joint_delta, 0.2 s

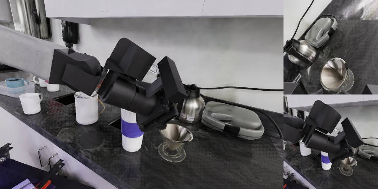R joints -56 103 87 -12 -21 25, 350 -379 152, 76 -48 -44, -65 -55 -52, 38. Camera 20 -492 348, 83 45 -34, 50 -86 8

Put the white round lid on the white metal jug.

R484538510516503517499
